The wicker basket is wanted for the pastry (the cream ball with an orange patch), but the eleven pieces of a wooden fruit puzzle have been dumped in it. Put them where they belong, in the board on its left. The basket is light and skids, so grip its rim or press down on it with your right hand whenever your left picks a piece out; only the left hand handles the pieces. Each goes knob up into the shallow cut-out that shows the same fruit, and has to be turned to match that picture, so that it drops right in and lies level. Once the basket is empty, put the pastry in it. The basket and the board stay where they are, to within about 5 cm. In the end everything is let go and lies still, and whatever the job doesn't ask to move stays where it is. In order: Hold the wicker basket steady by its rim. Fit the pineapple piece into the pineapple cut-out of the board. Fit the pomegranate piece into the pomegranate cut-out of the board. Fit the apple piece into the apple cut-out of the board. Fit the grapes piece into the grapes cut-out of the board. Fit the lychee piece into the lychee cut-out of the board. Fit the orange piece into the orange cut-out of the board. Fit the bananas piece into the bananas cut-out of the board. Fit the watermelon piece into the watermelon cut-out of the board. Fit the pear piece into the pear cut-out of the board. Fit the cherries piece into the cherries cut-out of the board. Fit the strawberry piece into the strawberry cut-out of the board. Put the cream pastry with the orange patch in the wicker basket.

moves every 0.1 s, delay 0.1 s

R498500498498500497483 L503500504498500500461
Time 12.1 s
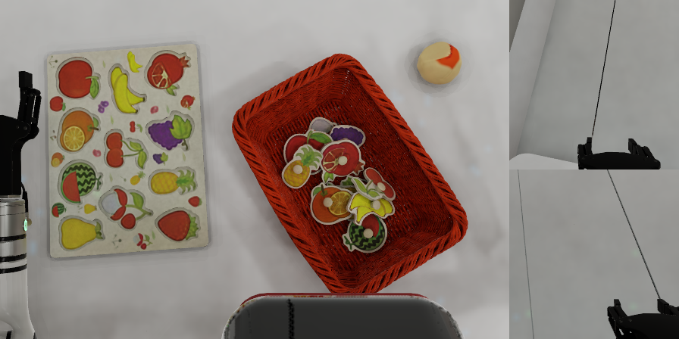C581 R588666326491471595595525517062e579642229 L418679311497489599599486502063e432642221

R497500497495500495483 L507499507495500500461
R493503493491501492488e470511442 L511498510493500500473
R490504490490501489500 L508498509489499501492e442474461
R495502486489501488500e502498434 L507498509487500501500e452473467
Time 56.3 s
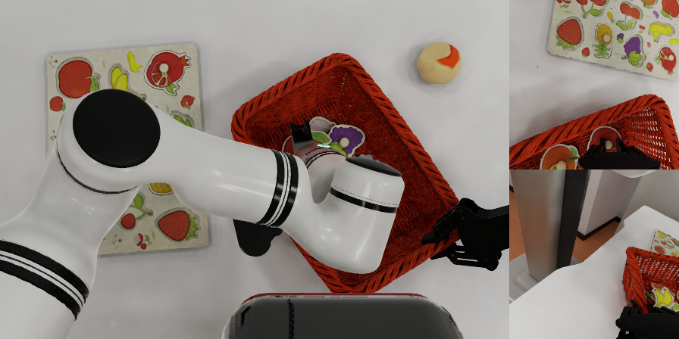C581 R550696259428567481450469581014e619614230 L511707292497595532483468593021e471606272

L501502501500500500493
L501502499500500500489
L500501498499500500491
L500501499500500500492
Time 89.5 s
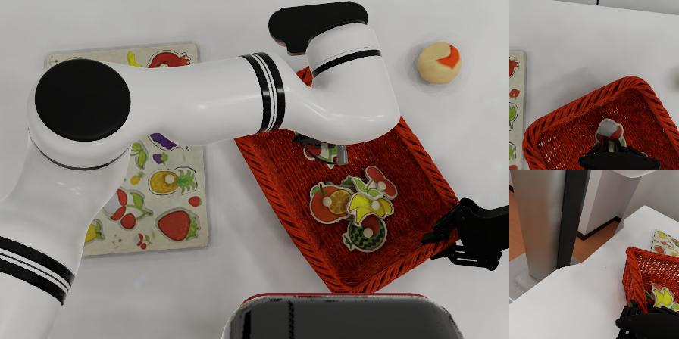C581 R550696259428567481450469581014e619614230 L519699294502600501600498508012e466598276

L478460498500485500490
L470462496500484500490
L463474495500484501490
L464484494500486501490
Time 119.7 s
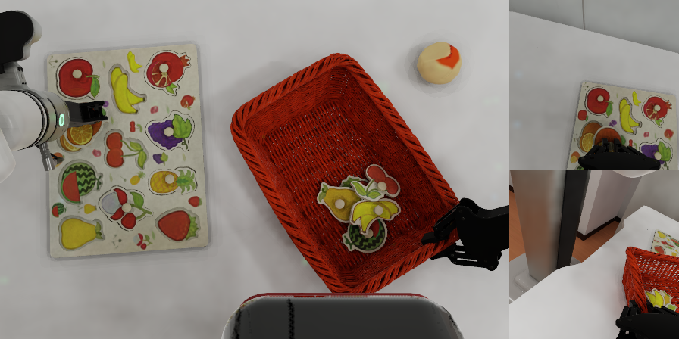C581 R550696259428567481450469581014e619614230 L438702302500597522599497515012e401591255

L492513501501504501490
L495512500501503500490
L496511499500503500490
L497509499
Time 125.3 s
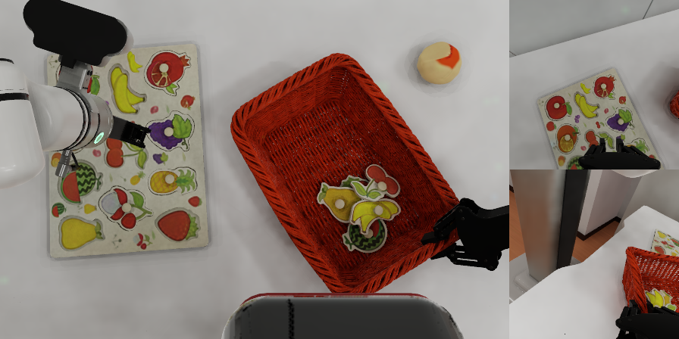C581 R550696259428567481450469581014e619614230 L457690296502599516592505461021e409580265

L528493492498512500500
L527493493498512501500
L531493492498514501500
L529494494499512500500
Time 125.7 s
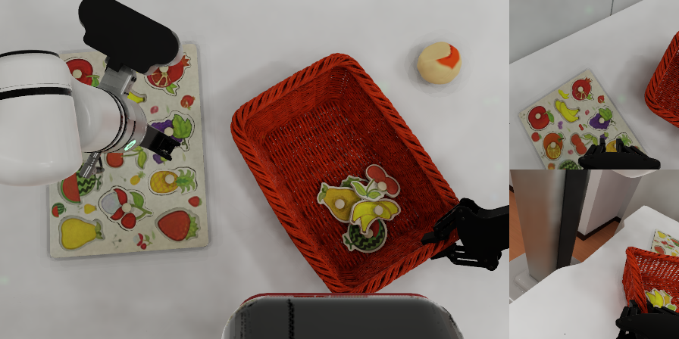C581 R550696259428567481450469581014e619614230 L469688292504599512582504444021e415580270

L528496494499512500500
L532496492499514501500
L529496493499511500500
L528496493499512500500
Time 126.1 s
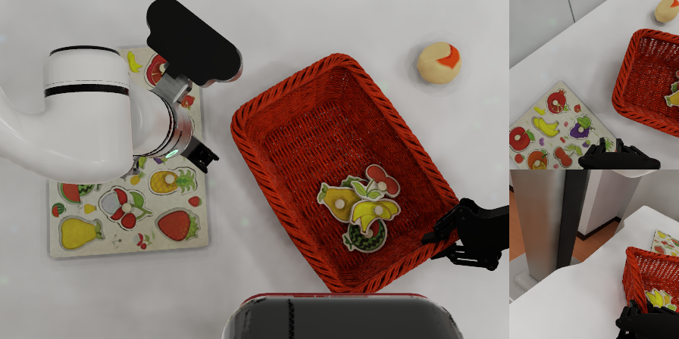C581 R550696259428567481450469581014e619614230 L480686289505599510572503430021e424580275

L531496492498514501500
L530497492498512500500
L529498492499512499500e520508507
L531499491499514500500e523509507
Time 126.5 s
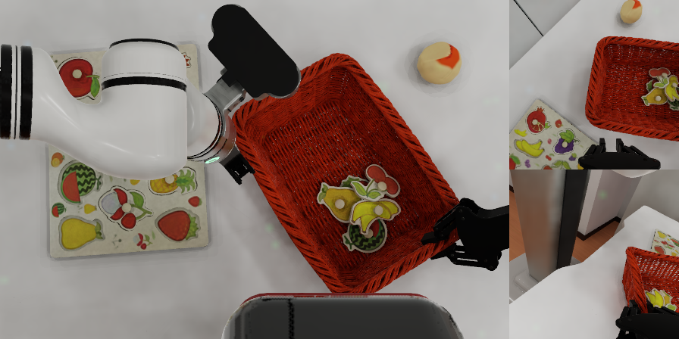C581 R550696259428567481450469581014e619614230 L490685286506600507558502419021e433581278

L527499491499511500500
L528499490498512500500
L532500491498515500500
L529500491499511499500
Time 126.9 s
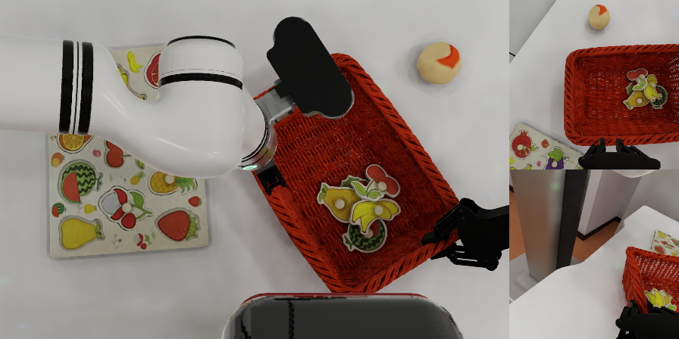C581 R550696259428567481450469581014e619614230 L503685283507600503542500409021e441584280

L528501490499511499500
L532502490499515499500
L528501490499512499500
L527503489498511499500
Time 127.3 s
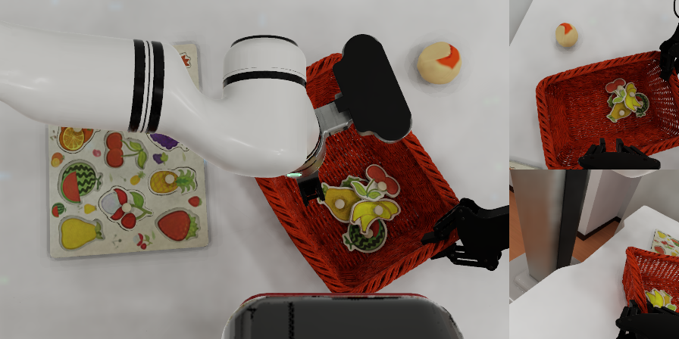C581 R550696259428567481450469581014e619614230 L514686279509600501526498403021e451586280

L531504491499514499500e526515497
L528503490499511499500e522513497
L525507488499511499500
L526508491499513499500
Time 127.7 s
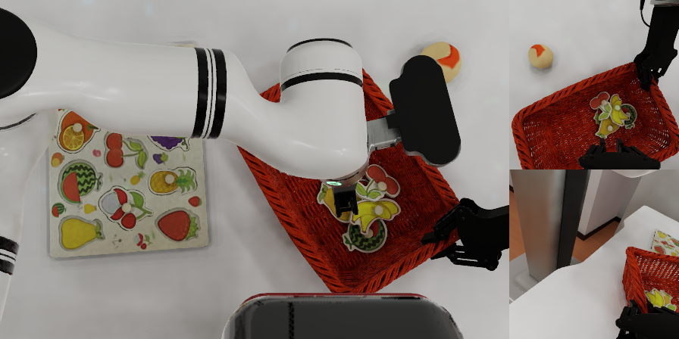C581 R550696259428567481450469581014e619614230 L524688277510599498509497400021e460590279

L527507490498512499500
L515503493499506500500
L510506494500503500500
L510509496500504499500
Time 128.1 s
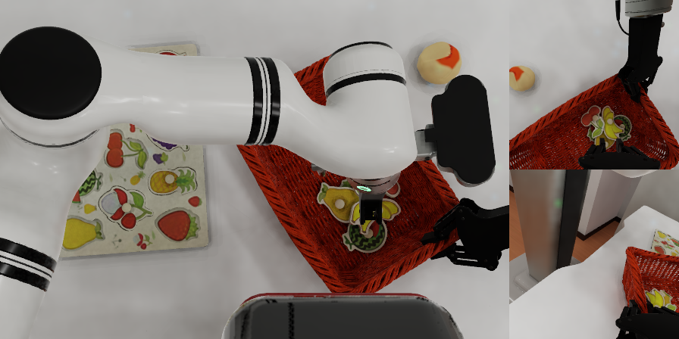C581 R550696259428567481450469581014e619614230 L531690274511599496498496400021e467593277

L510509496500504499500
L508507496499503500500
L507506497
L506505496500502500500
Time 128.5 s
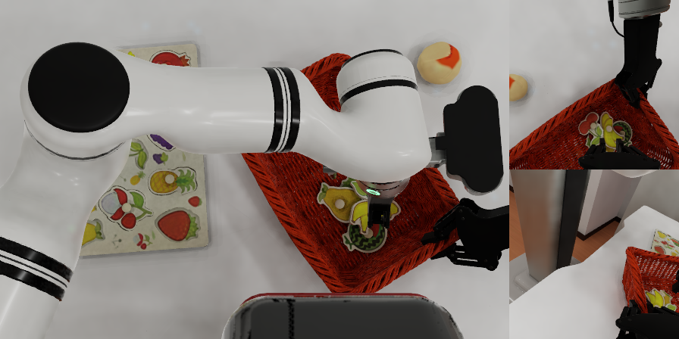C581 R550696259428567481450469581014e619614230 L535694274511599495494495400021e470595276

L506504496
L506505498500503499500
L505505499
L504503498
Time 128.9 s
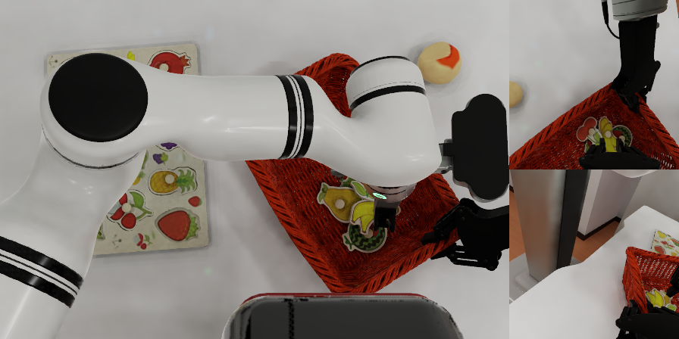C581 R550696259428567481450469581014e619614230 L537696273512599494490496401021e472597275

L502501498
hold
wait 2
L501502500
L502505499
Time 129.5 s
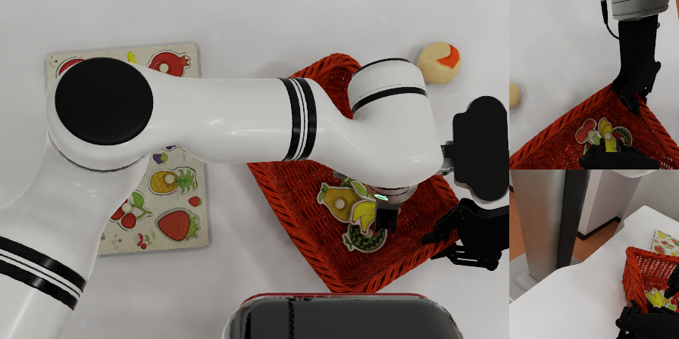C581 R550696259428567481450469581014e619614230 L537696272512599494490495401021e473598274

L501507499
L500508499
L500508500
L500507499500500499500
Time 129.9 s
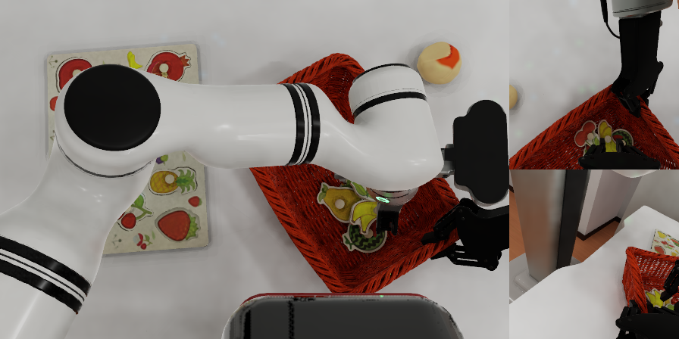C581 R550696259428567481450469581014e619614230 L538699272512599494490495401021e474599274

L500507499
L500508500
L500508500e503499499
L500508499e503498499
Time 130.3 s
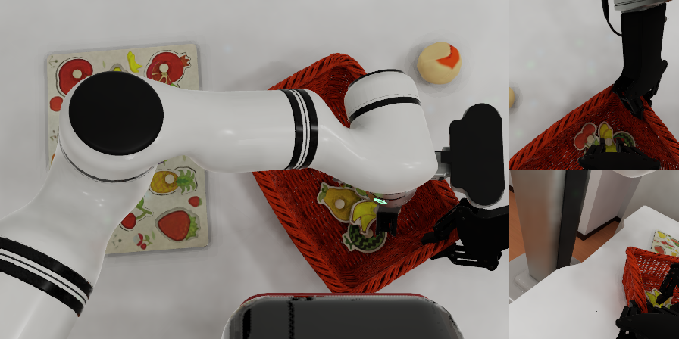C581 R550696259428567481450469581014e619614230 L538702272513599494490495401021e474600273

L502506500
L501506500
L500506498
L500507499
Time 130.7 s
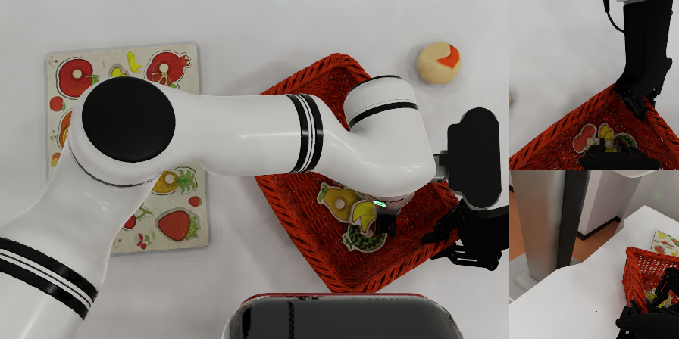C581 R550696259428567481450469581014e619614230 L539704271513599494490495401021e475601272

L500507500
L500507500
L500506500
L499505499
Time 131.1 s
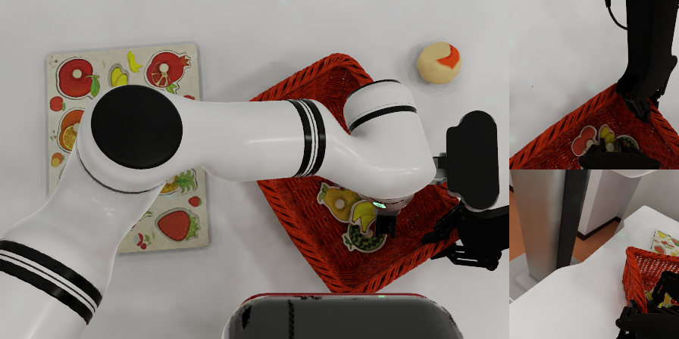C581 R550696259428567481450469581014e619614230 L539706272513599494490495401021e476602271

L499504499501500500493e501496501
L499504500501500500493e502495501
L502500501500500499489
L501500503500500500491
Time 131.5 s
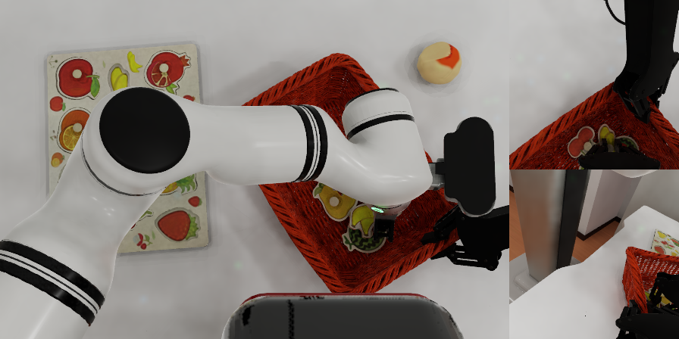C581 R550696259428567481450469581014e619614230 L539708271514599494490496401012e477602271

L499500502500500500492
L500500500500500500495
L500500500500500500495
hold
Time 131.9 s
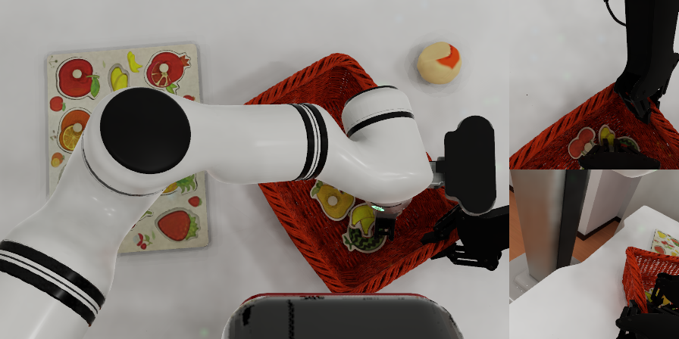C581 R550696259428567481450469581014e619614230 L539708271513599494490496401011e477602271

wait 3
L500498500
L500496500
L500489501
L500485502
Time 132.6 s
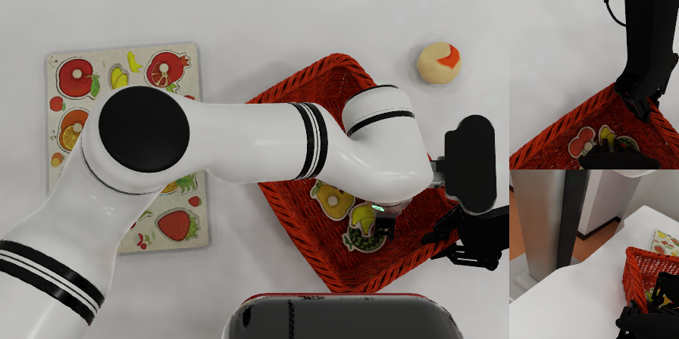C581 R550696259428567481450469581014e619614230 L539706271513599494490495401011e476600272

L498478503501497500490
L496474503502493501490
L490469509503490501490
L484467513504487502490
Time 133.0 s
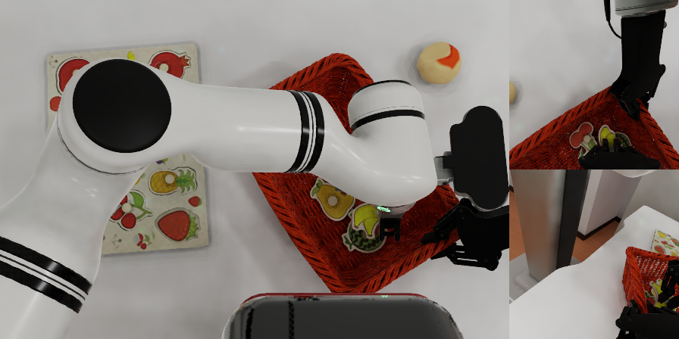C581 R550696259428567481450469581014e619614230 L538696271513599496500496400011e473593275

L475470519505484502490
L469472521505483502490
L466478522505483501490
L467484522505484501490
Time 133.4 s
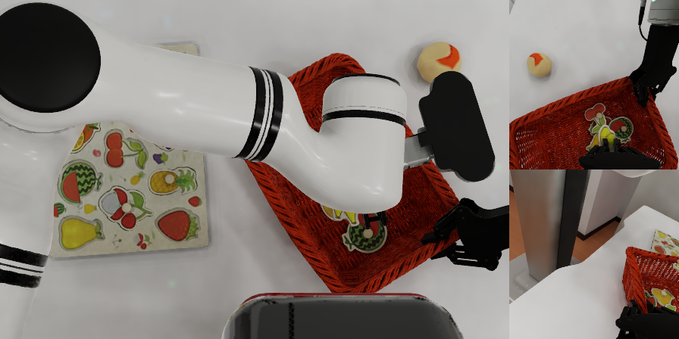C581 R550696259428567481450469581014e619614230 L526685277511599504525502403011e465583279

L475490517503489501490e478493504
L475492516503489500490e476497503
L469494516503486500490
L471496515503489501490
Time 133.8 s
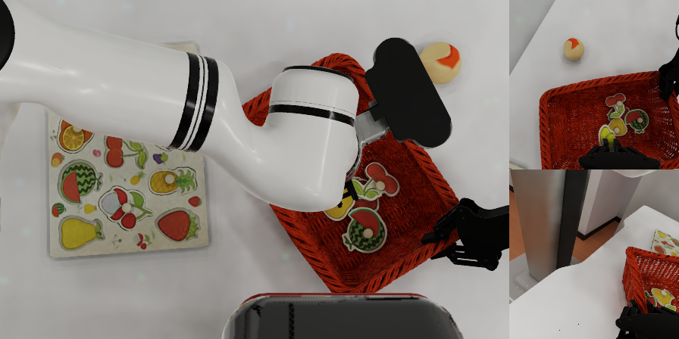C581 R550696259428567481450469581014e619614230 L516682283509599510542506409011e456578280

L472497516504488500490
L469498516504486499490
L473498515503489500490
L473499515503488499490
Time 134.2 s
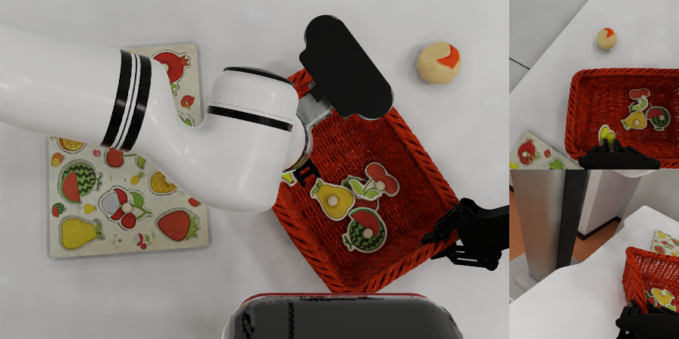C581 R550696259428567481450469581014e619614230 L505681289507598516557510418011e447576280

L469501516504486499490
L471502514503489500490
L473502514503489499490e476507496
L469503515504486498490e472509494
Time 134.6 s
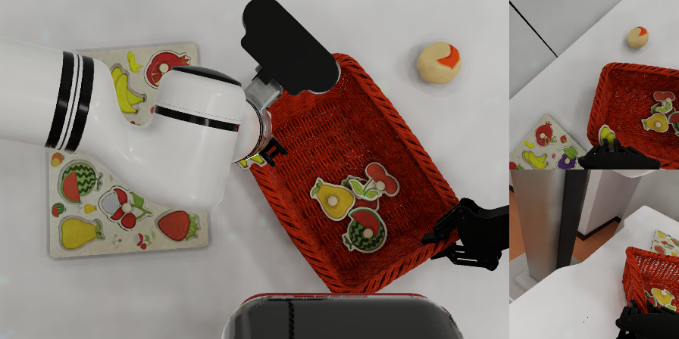C581 R550696259428567481450469581014e619614230 L495681294506597522570511430011e438576279

L471504513503488499490
L471505513503488499490
L469507515504486498490
L472506512503489499490
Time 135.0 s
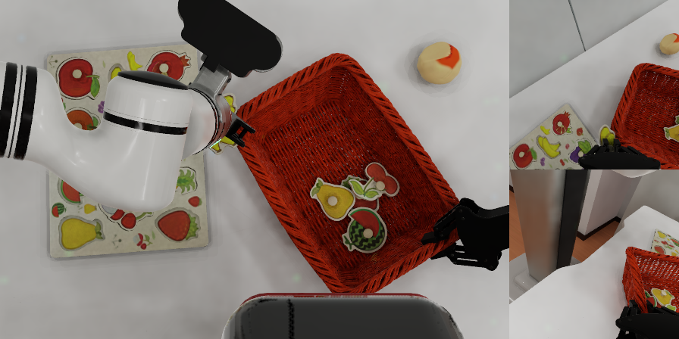C581 R550696259428567481450469581014e619614230 L483683301504596528583513446011e429579277

L473507512503489498490
L470509514504486497490
L471509511503488498490
L474510510503489498490
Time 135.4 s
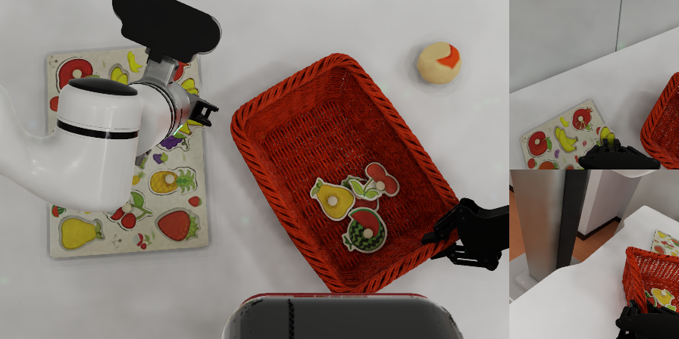C581 R550696259428567481450469581014e619614230 L473686306502594533591512461011e421583273

L472513512504487496490
L473512510503489497490
L473514510503489497490
L473517512504487496490
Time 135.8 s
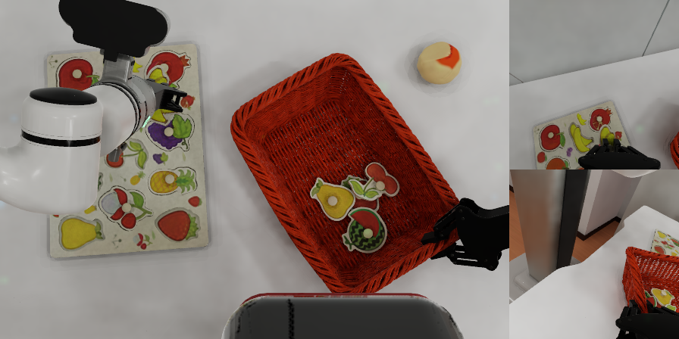C581 R550696259428567481450469581014e619614230 L463691311501592538597508477011e414588269

L476515509503489497490
L481518507503489496490
L481521509504488496490
L481522505503489497490
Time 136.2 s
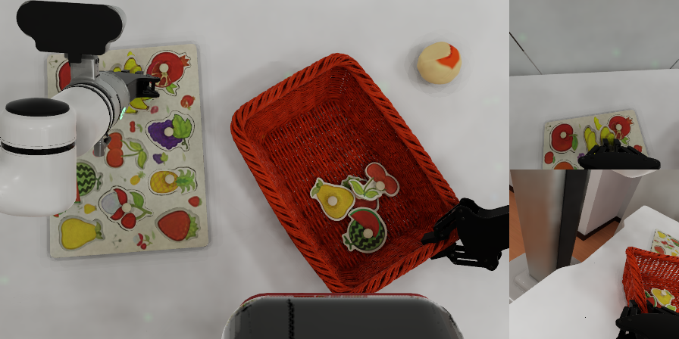C581 R550696259428567481450469581014e619614230 L453698316498590544600505495011e410595264

L490519503502494497490
L495517501501497498490
L496515500501497498490
L498513499501497498490
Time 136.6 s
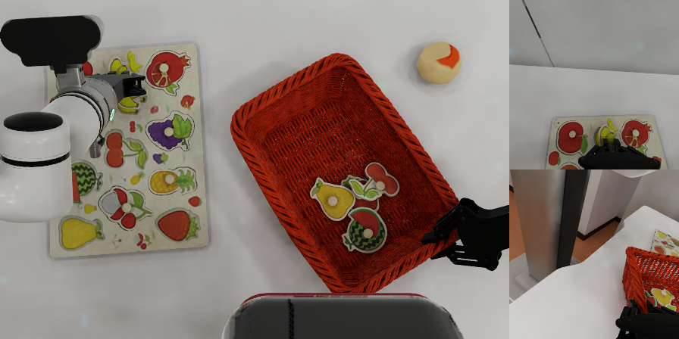C581 R550696259428567481450469581014e619614230 L449704318498589546600501503011e409601260

L498511499
L500508500
L499507500500499499490
L498507500
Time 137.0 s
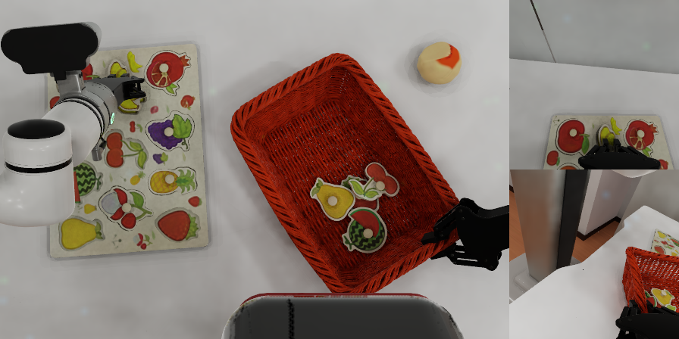C581 R550696259428567481450469581014e619614230 L449708318498588547600500505011e409605259

L498508500500498499490
L499507500
L501504499
hold
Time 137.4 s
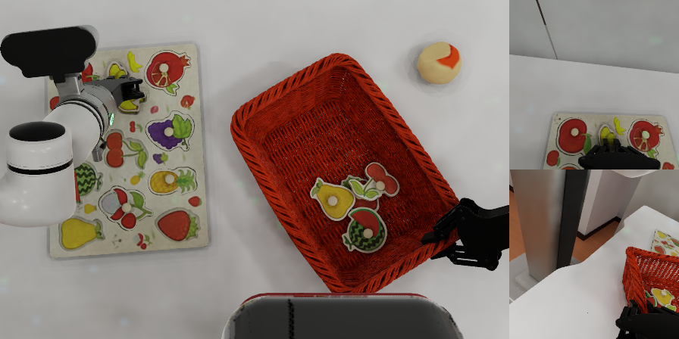C581 R550696259428567481450469581014e619614230 L448710319497588547600500506011e409606258

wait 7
L500500499499500501490
L500500499499501501490
L500499499498502502490
L499499499498503503490
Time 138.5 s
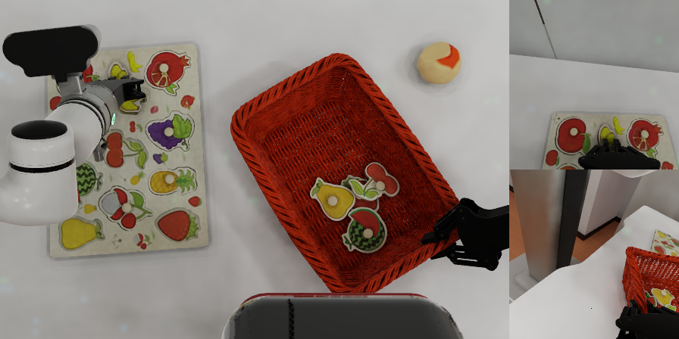C581 R550696259428567481450469581014e619614230 L448710318497589546600501505011e410606259

L499498500497504505490
L498498501495505506490
L498497503497503504490
L498497504
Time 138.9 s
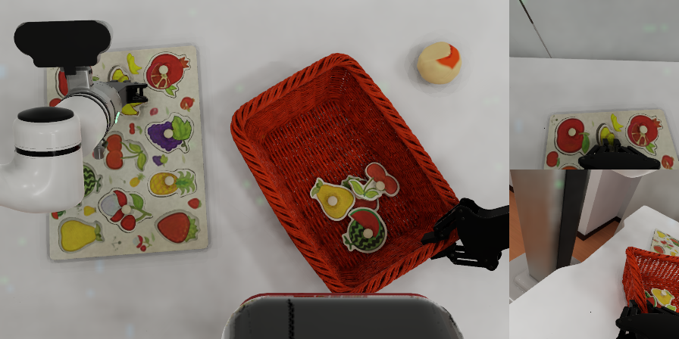C581 R550696259428567481450469581014e619614230 L449710317495591541600506500011e412603262

L498498503
L497498503
L498498502
L498498502
L498498502
L499499502
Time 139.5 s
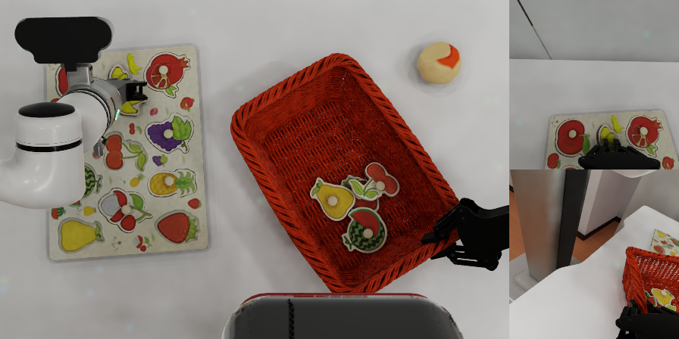C581 R550696259428567481450469581014e619614230 L448710318494591541600507500011e412603263

L499499501
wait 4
L500500499
L500500499500500502490
L500501500
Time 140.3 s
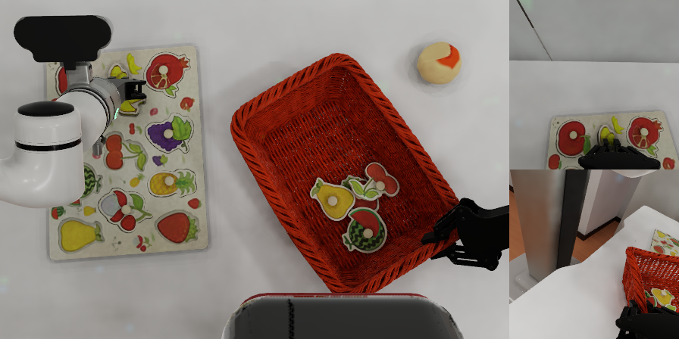C581 R550696259428567481450469581014e619614230 L447709318493591541600508500011e413602263

L502501500499500501490
L500501499499500502490
hold
L501501499500500502490
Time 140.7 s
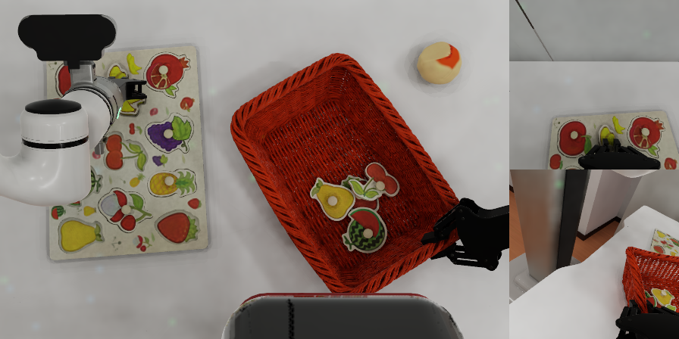C581 R550696259428567481450469581014e619614230 L448710318491591541600510499011e414603264

L500501499500500503490
hold
L500500500499500502490
hold
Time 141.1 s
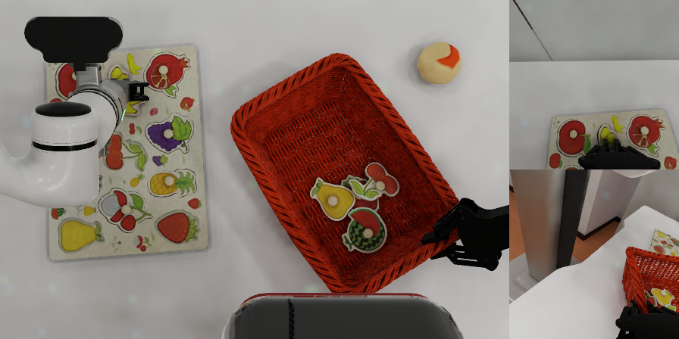C581 R550696259428567481450469581014e619614230 L448710318489591540599512499011e415603265

hold
hold
hold
hold
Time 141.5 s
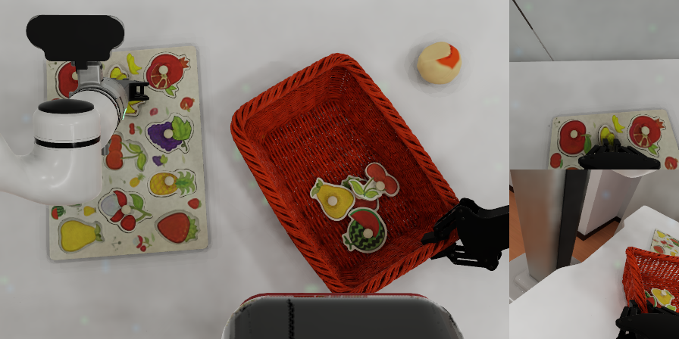C581 R550696259428567481450469581014e619614230 L448710318489591540599512499011e416603265

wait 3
L500501500
L500502500
hold
L500501499
L500502500
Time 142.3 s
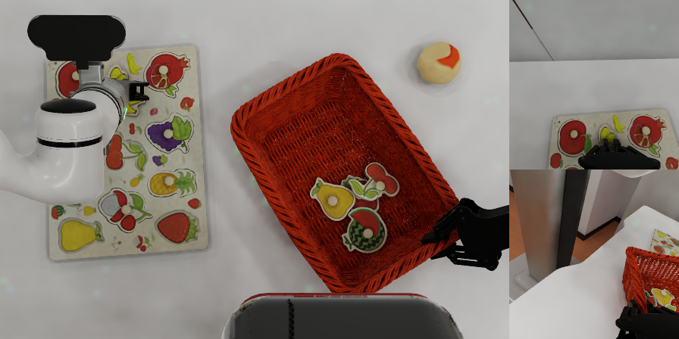C581 R550696259428567481450469581014e619614230 L448710318488591540599513499011e416603265

L500502499
L500502499
L500502499
L500502499
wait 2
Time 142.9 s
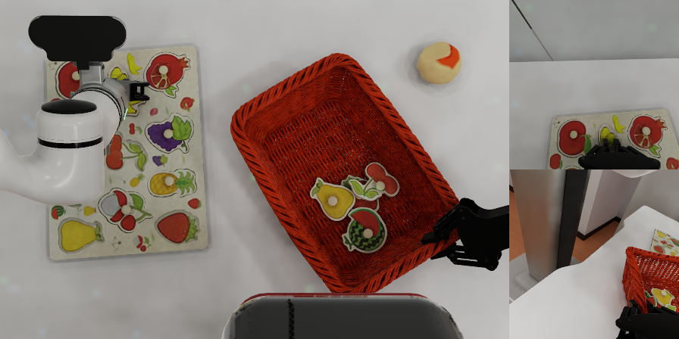C581 R550696259428567481450469581014e619614230 L448711318488591541599513499011e416604265

L500500500
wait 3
L500500500500500500514
L500500500500500500510
L500500500500500500508
hold
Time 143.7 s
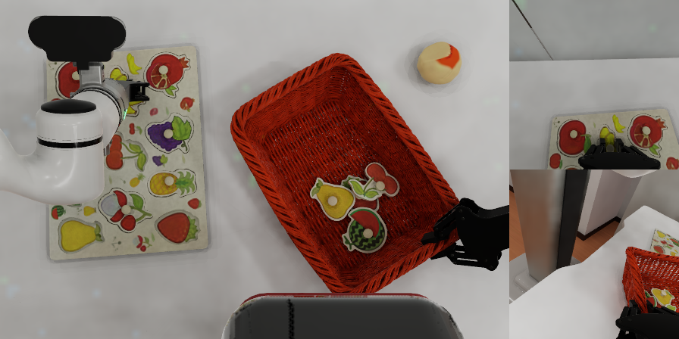C581 R550696259428567481450469581014e619614230 L448711318489591540599513499021e416603265

hold
hold
L500494501
L500488500
L501479501499503501500
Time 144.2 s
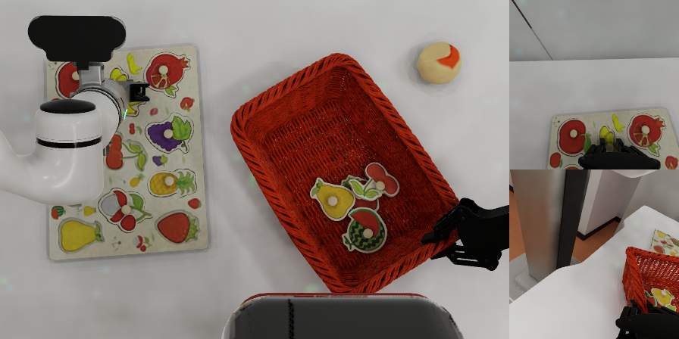C581 R550696259428567481450469581014e619614230 L448709317489591540599513499021e416601266

L502474500498507503500
L506470499497511504500
L510470496496514504500
L515472493495516505500
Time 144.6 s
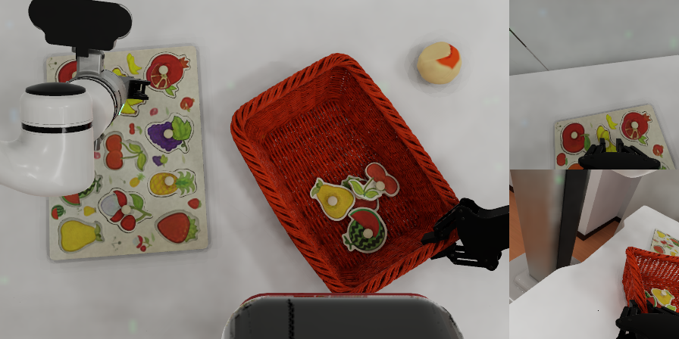C581 R550696259428567481450469581014e619614230 L451699315490593537597517483021e416592269

L520474490495516505500
L525477487495517504500
L525481486495517504500
L526484485495517504500
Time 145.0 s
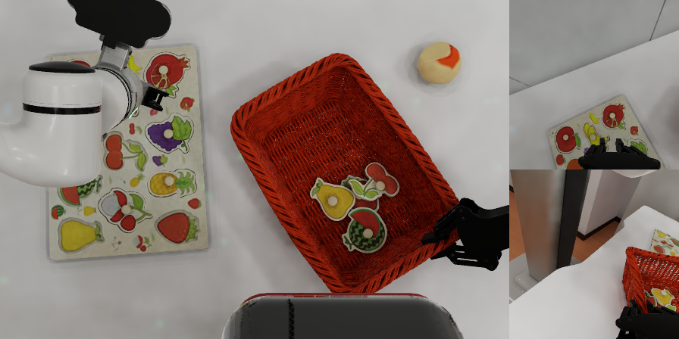C581 R550696259428567481450469581014e619614230 L460690309493595531588521458021e420582273

L528486484495518504500
L529489483495518504500
L531491482495518503500
L532493481495518503500
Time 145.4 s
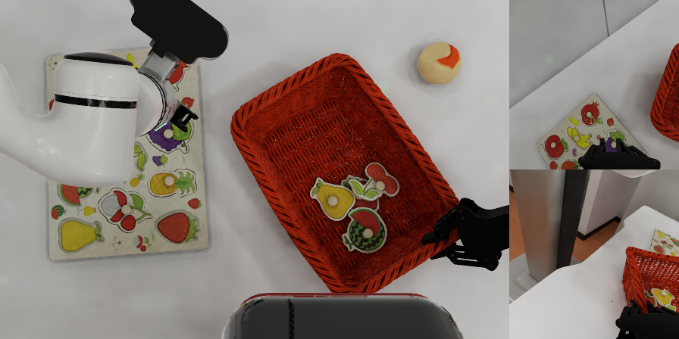C581 R550696259428567481450469581014e619614230 L472685302495596526573521435021e427576276

L532494481495518502500
L533495481495519502500
L532496482495519502500
L533497481495518501500
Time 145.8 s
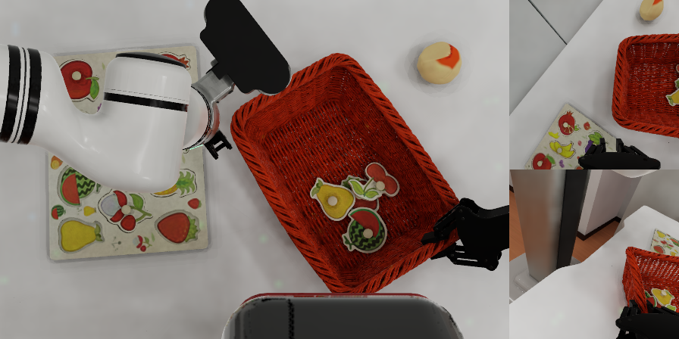C581 R550696259428567481450469581014e619614230 L484683295498598520551518416021e436574278

L532499480496518501500
L532500480496519501500
L532500480496519501500
L532501480496518501500
